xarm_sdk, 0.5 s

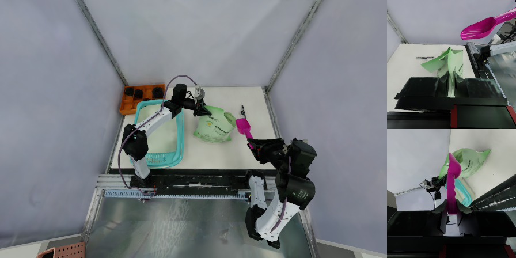R 98 -227 387, 84 20 -50, -47 -19 -86, 20. L 329 -70 280, -11 -98 -14, -99 10 10, 11. Camera -162 -7 970, 49 3 -87, 2 -100 -3
right.set_servo_cartesian([97.6, -227.2, 386.8, -120.3, -3.9, -74.6])
right.set_gripper_position(195)
left.set_servo_cartesian([328.6, -69.5, 280.0, 145.0, -79.9, -61.1])
left.set_gripper_position(104)

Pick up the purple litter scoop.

right.set_servo_cartesian([97.4, -227.1, 387.0, -120.4, -3.9, -74.5])
right.set_gripper_position(0)
left.set_servo_cartesian([323.2, -70.9, 276.8, 139.7, -78.7, -56.9])
left.set_gripper_position(4)
